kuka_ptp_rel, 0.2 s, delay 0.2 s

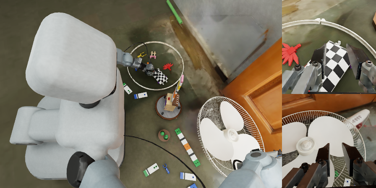R joints -109 -57 64 90 149 -27 22, 668 -201 553, 57 9 -82, 16 -99 0, 21. L joints 100 -48 -31 -73 -29 -23 16, 320 468 115, 85 -15 -50, -25 -96 -14, 31. Camera 159 -190 1290, 1 38 -93, 100 -3 0

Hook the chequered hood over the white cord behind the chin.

R: GRIP(19.8)
L: PTP_REL {A1 0.30, A2 -0.37, A3 -0.73, A4 0.39, A5 -2.08, A6 -0.11, A7 0.64}
L: GRIP(32.0)
